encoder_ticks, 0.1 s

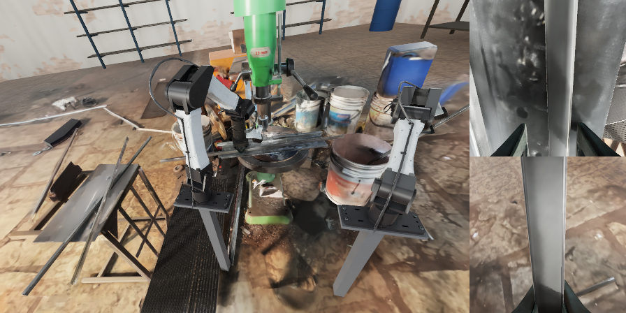R joints -21 159 131 -28 52 62, 520 -626 14, 4 -86 -51, -98 7 -18, 13. L joints -19 97 53 -35 -9 55, 307 204 26, 23 8 -97, -93 -29 -24, 35. Camera -418 -6 569, 75 25 -62, 23 -97 -12
1808,3856,3538,1729,2640,2752,13,1834,3149,2647,1654,1949,2672,35

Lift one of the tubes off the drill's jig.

1807,3874,3541,1738,2632,2760,0,1837,3169,2639,1672,1953,2676,35
